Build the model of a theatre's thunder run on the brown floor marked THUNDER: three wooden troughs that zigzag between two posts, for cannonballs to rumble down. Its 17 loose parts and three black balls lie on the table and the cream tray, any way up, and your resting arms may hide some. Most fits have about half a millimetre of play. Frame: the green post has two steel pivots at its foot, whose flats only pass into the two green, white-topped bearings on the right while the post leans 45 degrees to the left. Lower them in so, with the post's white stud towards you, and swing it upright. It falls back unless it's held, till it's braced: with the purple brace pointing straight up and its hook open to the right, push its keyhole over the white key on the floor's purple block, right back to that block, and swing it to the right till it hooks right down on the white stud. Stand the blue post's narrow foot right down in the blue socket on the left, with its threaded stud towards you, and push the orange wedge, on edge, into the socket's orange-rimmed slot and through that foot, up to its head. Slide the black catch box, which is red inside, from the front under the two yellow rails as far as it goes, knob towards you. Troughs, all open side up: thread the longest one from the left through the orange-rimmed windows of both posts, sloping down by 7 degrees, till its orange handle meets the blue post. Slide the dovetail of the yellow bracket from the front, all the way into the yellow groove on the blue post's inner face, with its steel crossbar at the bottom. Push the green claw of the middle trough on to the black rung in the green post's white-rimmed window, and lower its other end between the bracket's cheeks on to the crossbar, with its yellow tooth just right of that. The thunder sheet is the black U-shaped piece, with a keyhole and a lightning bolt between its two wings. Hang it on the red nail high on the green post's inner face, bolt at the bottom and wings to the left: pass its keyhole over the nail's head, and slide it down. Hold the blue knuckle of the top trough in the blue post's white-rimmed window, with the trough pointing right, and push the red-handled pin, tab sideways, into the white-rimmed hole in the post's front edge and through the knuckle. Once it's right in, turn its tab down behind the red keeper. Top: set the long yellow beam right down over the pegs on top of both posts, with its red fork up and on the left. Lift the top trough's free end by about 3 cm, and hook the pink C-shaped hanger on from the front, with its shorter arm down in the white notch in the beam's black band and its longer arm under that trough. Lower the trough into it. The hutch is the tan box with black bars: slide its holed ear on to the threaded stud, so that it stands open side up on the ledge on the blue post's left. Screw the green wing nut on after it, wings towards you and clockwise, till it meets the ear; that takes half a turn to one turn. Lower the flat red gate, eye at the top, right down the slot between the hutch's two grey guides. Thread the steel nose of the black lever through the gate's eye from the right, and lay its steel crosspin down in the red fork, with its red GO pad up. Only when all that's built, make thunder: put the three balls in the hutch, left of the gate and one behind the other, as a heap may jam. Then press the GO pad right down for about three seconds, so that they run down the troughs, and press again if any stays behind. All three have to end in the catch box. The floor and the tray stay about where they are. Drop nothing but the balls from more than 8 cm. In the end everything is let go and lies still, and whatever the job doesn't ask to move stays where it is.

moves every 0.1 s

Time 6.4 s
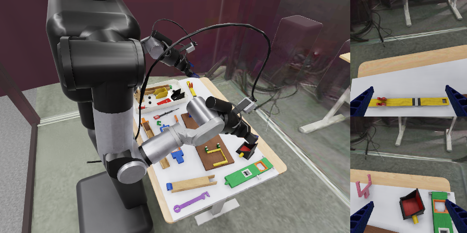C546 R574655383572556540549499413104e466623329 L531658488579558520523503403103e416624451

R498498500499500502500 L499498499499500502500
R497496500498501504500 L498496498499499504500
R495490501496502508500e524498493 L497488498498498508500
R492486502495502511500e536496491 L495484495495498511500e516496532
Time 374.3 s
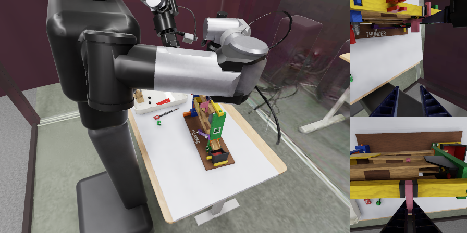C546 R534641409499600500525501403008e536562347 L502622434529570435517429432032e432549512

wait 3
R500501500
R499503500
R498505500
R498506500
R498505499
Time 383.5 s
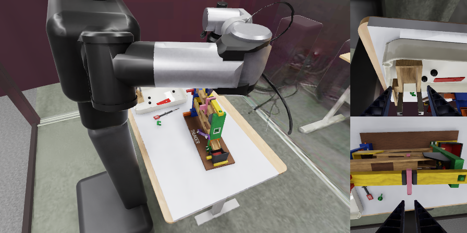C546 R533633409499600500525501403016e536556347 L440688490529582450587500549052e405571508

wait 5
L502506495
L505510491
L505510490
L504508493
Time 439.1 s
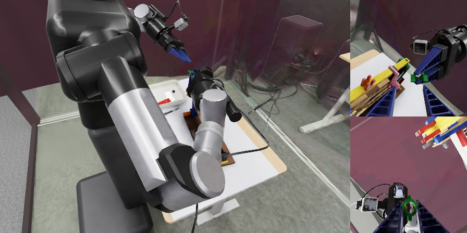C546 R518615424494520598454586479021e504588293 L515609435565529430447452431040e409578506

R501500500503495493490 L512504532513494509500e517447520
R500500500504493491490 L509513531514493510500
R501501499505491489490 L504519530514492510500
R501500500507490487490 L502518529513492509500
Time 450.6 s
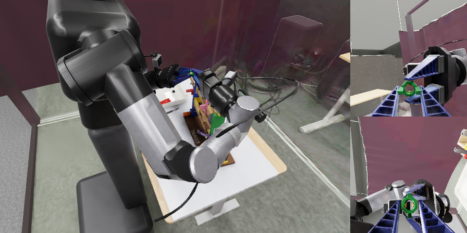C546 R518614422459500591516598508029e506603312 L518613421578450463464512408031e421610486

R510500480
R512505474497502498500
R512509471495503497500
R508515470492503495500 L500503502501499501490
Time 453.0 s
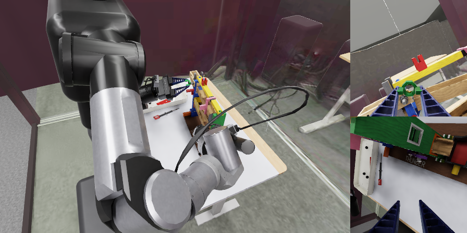C546 R524660372499570572544565438029e488579280 L516640440594466500515542410031e410619468

R503507493496501497500 L498510506503495502490
R501506494497501498500 L498508506502496501490
R501505494497501499500 L498506505502497501490
R501503495497501499500 L499505504502497501490
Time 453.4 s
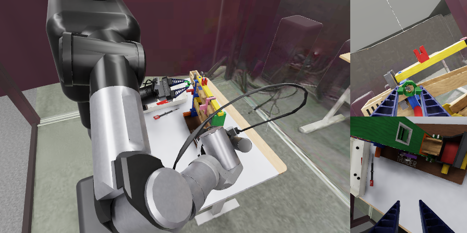C546 R526662369502573568545560434029e488577280 L516643442594467503519545413031e410619466

R502503496497501499500 L499505503501497501490
R502503496497501499500 L498506504501497501490
R503502496498501498500 L498506504502497502490
R502500499 L498504503
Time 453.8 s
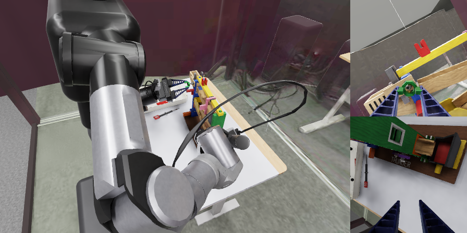C546 R527663367504575566545557432029e489576279 L516645443595468506521547414031e410620464

L499501501
hold
hold
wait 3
L500501501500500499504
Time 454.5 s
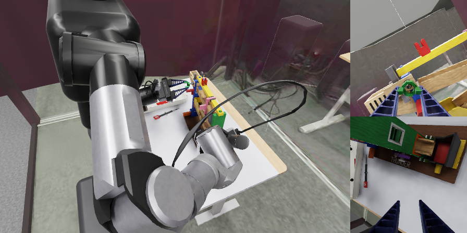C546 R526663367504575566545557431029e488576279 L515645444595469507522547414031e410620464

L502501502
L505500501
L506498501499501499500
L505499501
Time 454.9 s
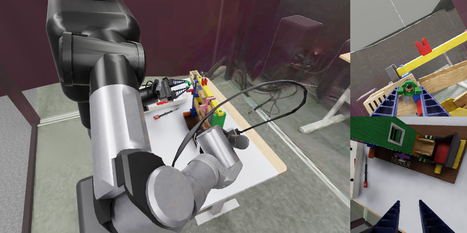C546 R527663367504575566545557431029e488576279 L517645444594468507522546414031e411620464

L504500501
L503500501
hold
hold
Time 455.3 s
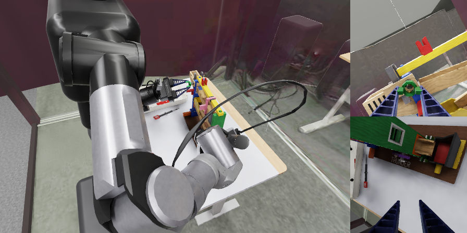C546 R527663368504575566545557431029e488576279 L517645444594468506521546414031e411620465

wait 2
L500499499
L501499499
L502499500
L502500500
L502499500
L502500500
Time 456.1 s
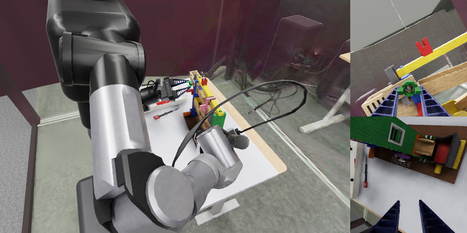C546 R527663368504575566545557431029e488576279 L518645444594468506522546414031e412620465

L502500501
L502500501
L502500500
L502500500
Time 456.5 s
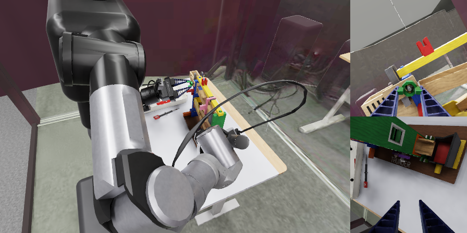C546 R527663368504575566545557431029e488576279 L519645445594468506521546414031e412620465

L503500500
L503500501
L502500501
L502500500
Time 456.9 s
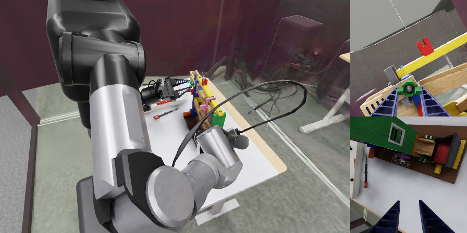C546 R527663368504575566545557431029e488576279 L519645445594468506521546414031e413620465

L502500500
L500500500
hold
L499500500
L498500500
L497500500
L498500500
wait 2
L498499500502500501500
L499500500505500501500
L500500500509500502500
L500500500514500503500
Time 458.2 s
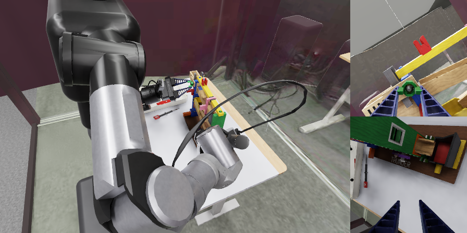C546 R527663368504575566545557431029e488576279 L519645445595470503520555419031e412619466

L499500500515500504500
L499500500515500505500
L500500500516500505500
L499500500516501504500
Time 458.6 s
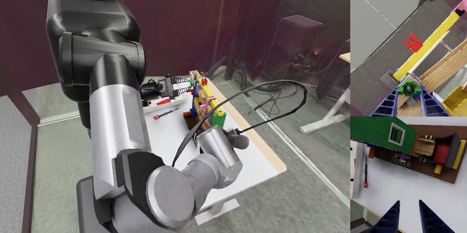C546 R527663368504575566545557431029e488576279 L520645444597476497516574434031e409617470

L499500500516501504500e495493512
L499500500516500504500
L500500498515500504500
L499500499515500505500
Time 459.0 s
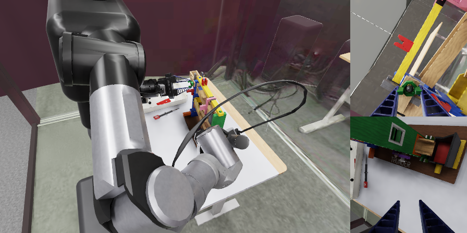C546 R527663368504575566545557431029e488576279 L520645444598483492511588454031e406615473

L499500501516500505500
L499499501516500504500
L500500501516500504500
L500500501515500504500e494494506
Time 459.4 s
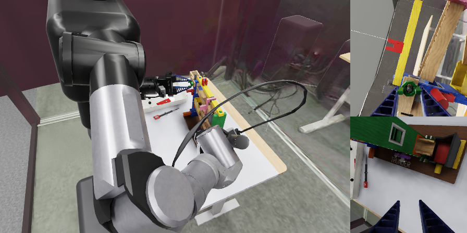C546 R527663368504575566545557431029e488576279 L520645444599491489506597476031e402613474

L500500501516500504500e494494506
L499500499516500505500
L499500500515500505500
L499500501515500504500
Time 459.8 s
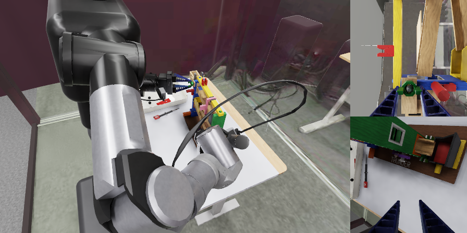C546 R527663368504575566545557431029e488576279 L520646444599501487499600500031e398611474

L500500501515500504500
L500500500515500504500
L499499500515500504500
L499500500515499505500
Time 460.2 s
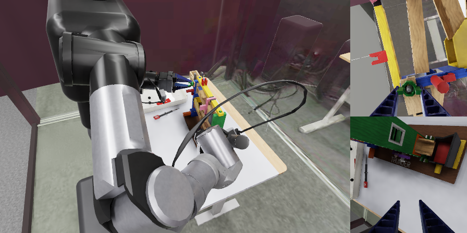C546 R527663368504575566545557431029e488576279 L520646444599510488493597524031e394611469

L499500501515499505500
L499499501515499504500e488502476
L499499501515500504500e490502472
L500500500515500504500
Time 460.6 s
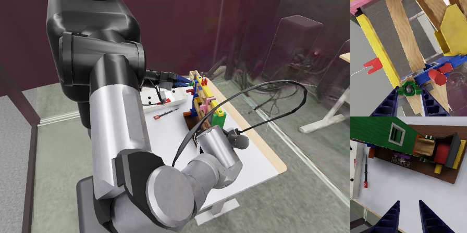C546 R527663368504575566545557431029e488576279 L520646444598518491488588546031e389612458

L499500501515499504500
L499500501514499504500
L499499501509499503500
L499499500506500502500
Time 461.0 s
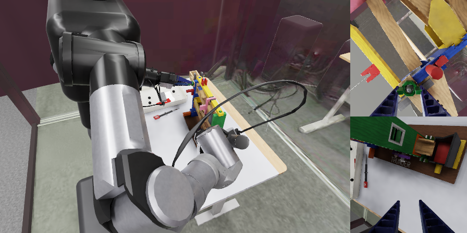C546 R527663368504575566545557431029e488576279 L520646444597524496483578560031e387613443

L499500500503500501500
hold
hold
hold
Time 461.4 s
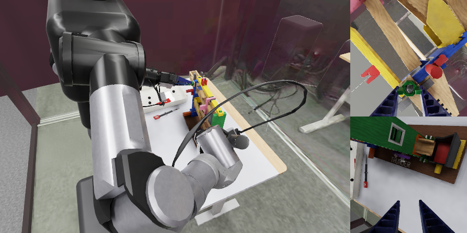C546 R527663368504575566545557431029e488576279 L520646444597524496483577562031e387613441

L499500500500500500514
L500500500500500500508
L500500499
hold
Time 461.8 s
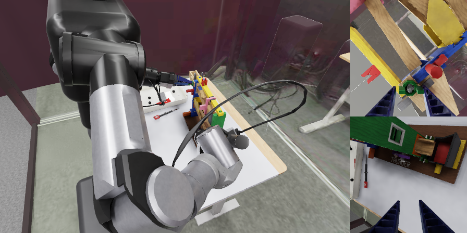C546 R527663368504575566545557431029e488576279 L520646444597524496483577562040e387613441

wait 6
L497500499
L493500499
L491500499
L491500498500500499500
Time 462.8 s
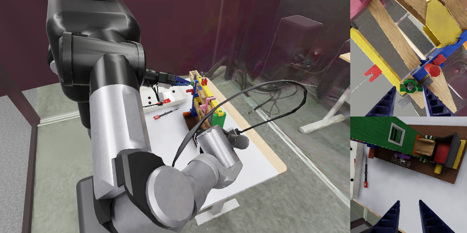C546 R527663368504575566545557431029e488576279 L517646444597524496483577562040e385611443

L492500498
L494502498500500499500
L494501500499497494500
L494501500499495490500
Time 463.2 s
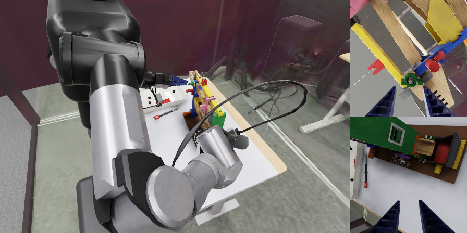C546 R527663368504575566545557431029e488576279 L515645444599517500486579560040e384610450

L496503497500498494500
L498503497500500496500
L498500501500498494500
L498502500501499496500
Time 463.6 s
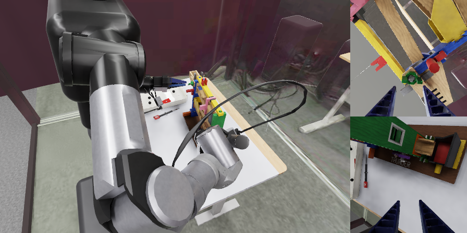C546 R527663368504575566545557431029e488576279 L513645443600509503491580560040e386611457

L499502499
hold
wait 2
L497500500
L493500499
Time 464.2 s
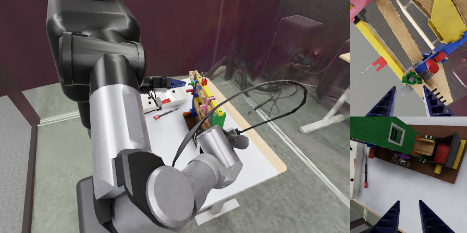C546 R527663368504575566545557431029e488576279 L513645443600508502492579560040e387611458

L492501498
L496501499496499500500
L499500500492499500500
L502500502491499500500
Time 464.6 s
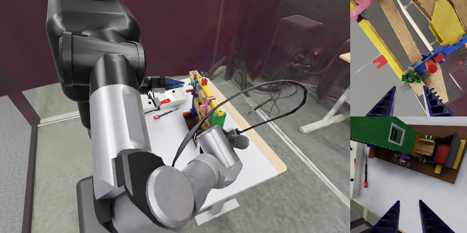C546 R527663368504575566545557431029e488576279 L511646443600509503491583555040e386610458

L505500502493499499500
L507500502494500499500
L507500502494499500500
L504500501497500500500
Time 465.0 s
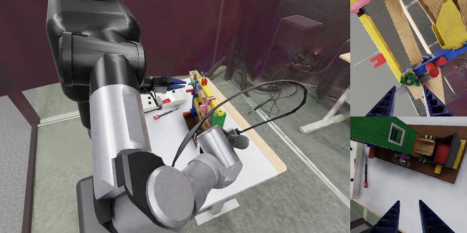C546 R527663368504575566545557431029e488576279 L513646443600509503491588547040e387611458

L502499502
hold
hold
hold
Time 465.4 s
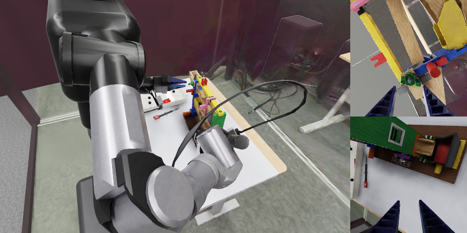C546 R527663368504575566545557431029e488576279 L514646444600508502492588547040e388611459

L500500500478498500475
L500500500455496499475
L501497499448495497485
L501498499449496497500
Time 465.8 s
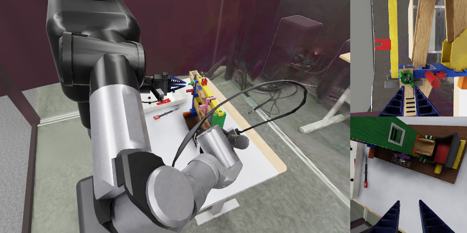C546 R527663368504575566545557431029e488576279 L513646444600509503492599486016e389611462

L501498499449496498500e510497524
L501498499449496498500e511497525
L501497497449497497500
L500498498449496497500
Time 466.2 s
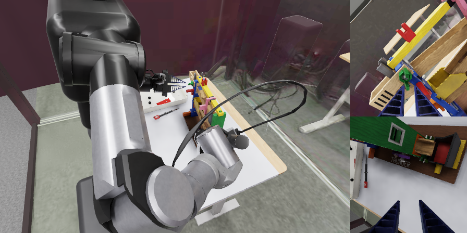C546 R527663368504575566545557431029e488576279 L514646444600508503497561421016e392610471

L500498499449496498500
L501498499449496498500
L501498500449496498500e510496518
L501499499449496498500e512496518
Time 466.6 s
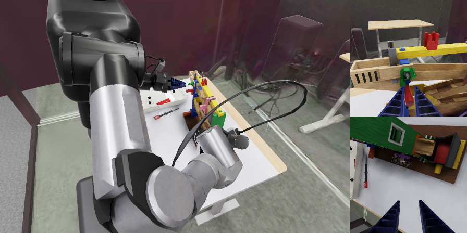C546 R527663368504575566545557431029e488576279 L514646444600509503504487401016e395608476

L501499498449496497500
L500500499449496498500
L499501500450496498500
L500500500450496498500
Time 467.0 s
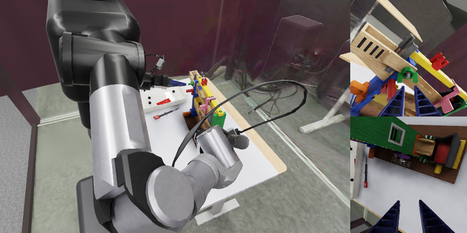C546 R527663368504575566545557431029e488576279 L514646444600508503508421439016e398607480

L500501499450496498500e512498512
L500500500450496498500e513498512
L500501499449497498500
L500501499450497498500
